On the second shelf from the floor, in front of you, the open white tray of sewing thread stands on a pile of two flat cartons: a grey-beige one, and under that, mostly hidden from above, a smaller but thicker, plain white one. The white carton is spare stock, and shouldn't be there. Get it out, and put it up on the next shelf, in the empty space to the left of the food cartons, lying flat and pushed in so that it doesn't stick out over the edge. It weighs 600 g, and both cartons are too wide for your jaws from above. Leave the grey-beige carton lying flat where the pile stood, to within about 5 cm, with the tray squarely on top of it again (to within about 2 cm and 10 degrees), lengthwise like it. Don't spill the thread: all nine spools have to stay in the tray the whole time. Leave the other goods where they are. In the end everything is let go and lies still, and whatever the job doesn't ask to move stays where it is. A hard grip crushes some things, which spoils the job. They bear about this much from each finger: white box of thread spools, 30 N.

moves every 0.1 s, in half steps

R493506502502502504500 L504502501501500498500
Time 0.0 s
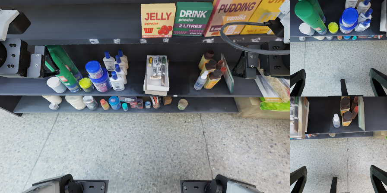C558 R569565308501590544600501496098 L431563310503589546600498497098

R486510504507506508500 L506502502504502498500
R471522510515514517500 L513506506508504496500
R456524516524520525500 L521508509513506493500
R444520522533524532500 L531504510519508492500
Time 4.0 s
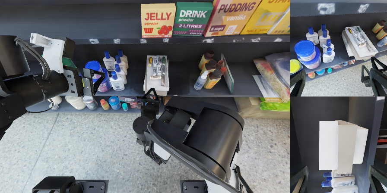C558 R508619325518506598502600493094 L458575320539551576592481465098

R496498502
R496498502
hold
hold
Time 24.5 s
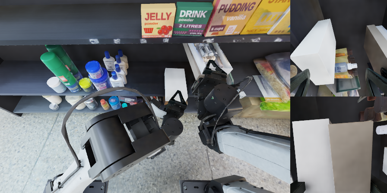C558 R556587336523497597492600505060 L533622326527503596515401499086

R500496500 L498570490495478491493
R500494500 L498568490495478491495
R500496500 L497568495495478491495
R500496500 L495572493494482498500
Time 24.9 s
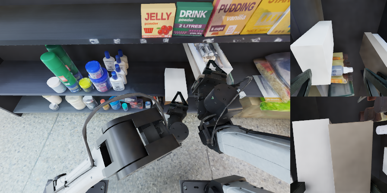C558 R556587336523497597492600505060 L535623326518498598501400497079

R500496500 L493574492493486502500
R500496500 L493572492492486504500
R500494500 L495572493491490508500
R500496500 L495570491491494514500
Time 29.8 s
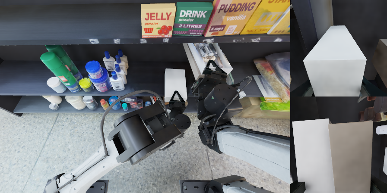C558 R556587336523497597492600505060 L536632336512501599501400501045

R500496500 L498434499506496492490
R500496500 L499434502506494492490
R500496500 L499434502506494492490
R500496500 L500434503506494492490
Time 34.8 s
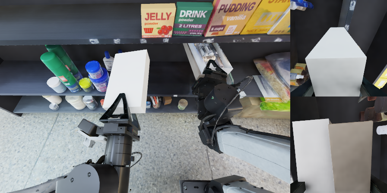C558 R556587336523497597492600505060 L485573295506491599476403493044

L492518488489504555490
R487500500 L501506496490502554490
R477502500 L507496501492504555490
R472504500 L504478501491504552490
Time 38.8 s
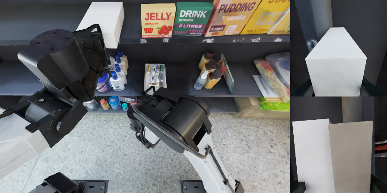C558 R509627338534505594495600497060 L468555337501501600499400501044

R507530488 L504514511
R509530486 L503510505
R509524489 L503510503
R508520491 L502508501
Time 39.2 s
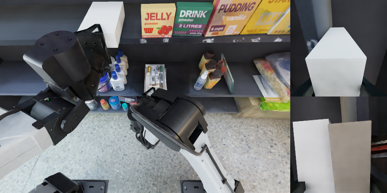C558 R509629337535504593493600498060 L468556338501500600499400500044

R506516492 L500508500
R502512494 L500508500
R501510496 L502508501
R501508496 L500508500
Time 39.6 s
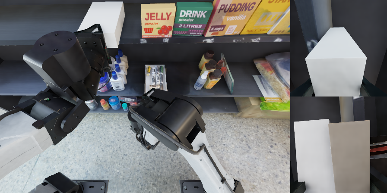C558 R510630337537504593493600498060 L468556338501500600499400500044

R500508497 L500508500
R500506497 L500508500
R500508497 L500508500
R500506497 L500508500
R500506497 L500508500
R500506497 L500508500
R501506498 L500508500
R501506498 L500508500
R500506500 L500508500
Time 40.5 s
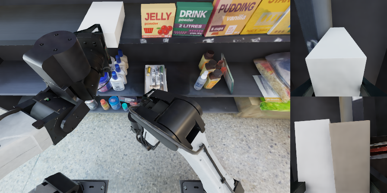C558 R510630336537504593493600498059 L468556338501500600499400500044

R499506502 L500506500
R499504502 L500508500
R499504502 L500506500
R499504502 L500506500
R500504500 L500506500
R500504500497500497529 L500506500497500503528
R500504500497500497529 L500506500497500503528
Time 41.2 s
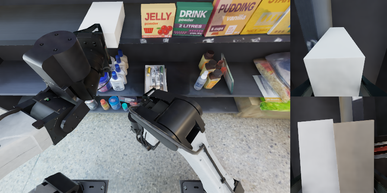C558 R510630336536504593492600499079 L468555338501499600498400499058

R500506500497500495517 L500506500497500503525
R503510500493502492500 L500514500495500503500
R504512501492502491500 L500518500492500504500
R504514501492502491500 L500518500492500504500
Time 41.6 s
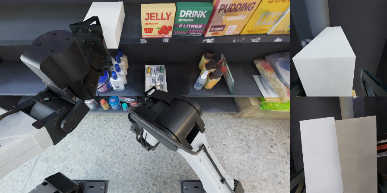C558 R509629336536503593490600500088 L468554338502497600498400497071

R502514501492500491500 L500518500492500504500
R501512493492500491500 L499518492492498504500
R498508483493500492500 L498514483493498502500
R497502459493498492500 L499508460
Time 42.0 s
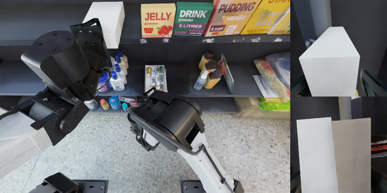C558 R509631335535505593494600497088 L468555337502499600499400499071

R493498438496498492500 L497506441
R495490427498500493500 L497510433
R496478432501502498500 L493516442495496503500
R502472453503506503500 L491520464492494504500
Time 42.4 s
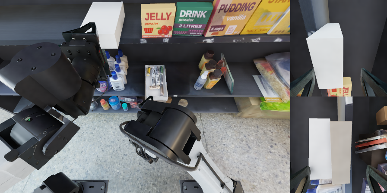C558 R506632324530507595500600493088 L469552328504497600498400498071

R510470469505506504500 L492512478493494505500
R513474477503506503500 L494506488491494505500
R521464484501502498500 L497488495492494504500
R520448491501498498500 L495464496495496503500
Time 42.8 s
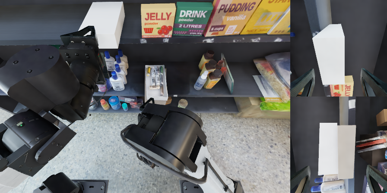C558 R508629321530506595500600494088 L468552326503501600500400501071

R517446498 L497450497
R510454500501496498500 L497458497
R506474502 L498484499
R506488502497496495500 L499496502495496503500
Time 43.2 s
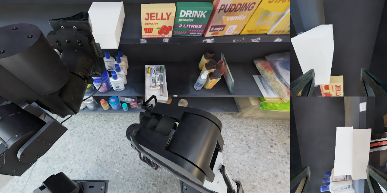C558 R509623320530505595498600495088 L468546326503499600499400499071

R505492504 L499502502496496502500
R503492505
R502492504
R502494504
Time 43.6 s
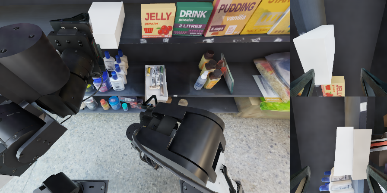C558 R509623320529505596499600494088 L468546326503500600500400500071

R503494503
R503496503
hold
L502504501
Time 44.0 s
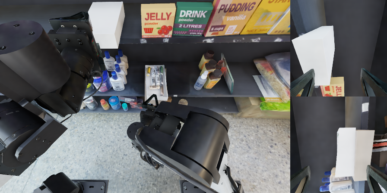C558 R509622320529506596500600494088 L468546326501501600500400501071

hold
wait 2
R501500506 L501498506
R501500511 L501498514
R503500525 L500500531
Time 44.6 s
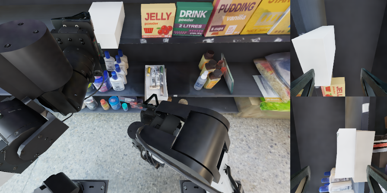C558 R510622321529506596501600494088 L468547327501502600501400502071

R501500537 L502498545
R497498549 L500494557
R490498556503496503500 L503486559507504495500
R489504558503494500500 L505486563508506496500
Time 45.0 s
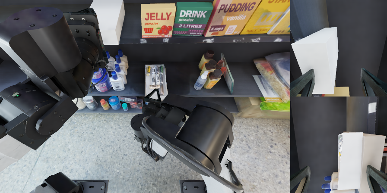C558 R512621328530506595500600494088 L468548335499504600502400505071

R491508559503494500500 L505486563508506496500
R491510552502494501500 L507488562508506496500
R492510545502494501500 L506486559508506496500
R489512530502494501500 L505486545508506496500
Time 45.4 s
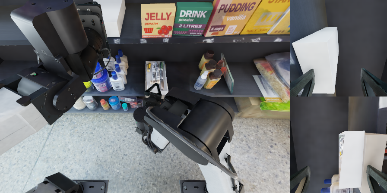C558 R512621334529505596501600494088 L468548344499505600502400505071

R488514521 L504486534508506496500
R490512500 L503486515508506496500
R491508482 L501484506508504496500
R494502454 L501482480508504496500
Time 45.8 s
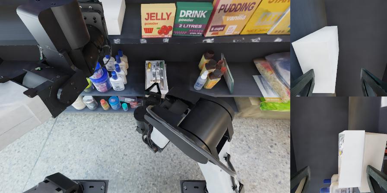C558 R512621334528506596502600493088 L468548346499505600502400505071

R499496432 L499478463508504496500
R495486437505500507500 L498478458508504496500
R500472456510506513500 L496482445505502497500
R506472474511510514500 L494498447
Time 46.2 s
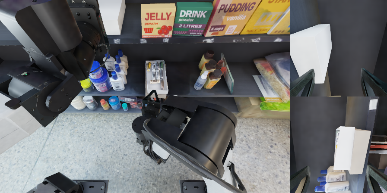C558 R510622325523508597507599491088 L469543341502500600500400500071

R510480478510510513500 L493512451
R509484479510508513500 L491518457
R505484481510508513500 L491520464
R504482485509506515500 L491520470
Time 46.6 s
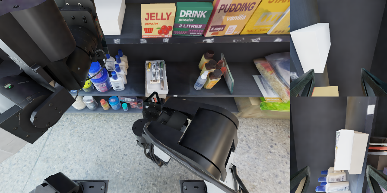C558 R511622323525507597507599491088 L469541335502500600500400500071

R503482490509506515500 L493520474
R505484491510506513500 L492520475
R503488493508506512500 L492518475
R503490493507506511500 L492518475
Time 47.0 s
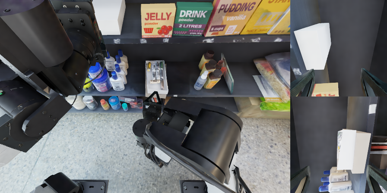C558 R511620323525507597505600492088 L469541332501500600500400500071

R503492493505506509500 L492518478
R504494495507506508500 L493520484
R503494497505504507500 L493522489
R503496500503504505500 L493522492
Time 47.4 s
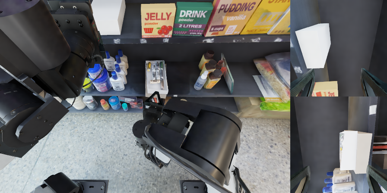C558 R512619322527505596501600495088 L468541330501500600500400500071

L495522493
L497516495
R497504500 L498506496
R497504500
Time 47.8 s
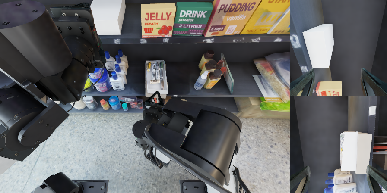C558 R512619322528505596500600495088 L468543330501502600501400502071

R497504500
R499504502
R499504502
R499504502
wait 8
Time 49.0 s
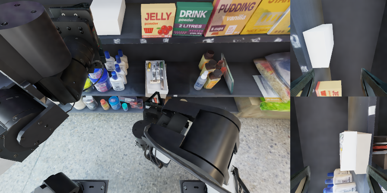C558 R512619322528505596500600495088 L468543330501501600500400501071

hold
hold
hold
hold
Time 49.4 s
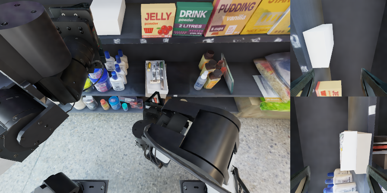C558 R512619322528505596500600495088 L468543330501501600500400501071

hold
hold
hold
hold
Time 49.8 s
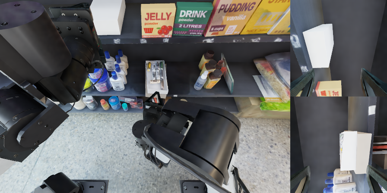C558 R512619322528505596500600495088 L468543330501501600500400501071

hold
hold
hold
hold
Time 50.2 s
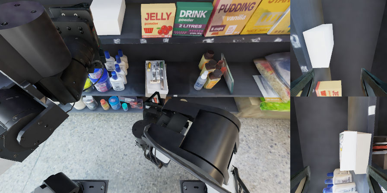C558 R512619322528505596500600495088 L468543330501501600500400501071

done
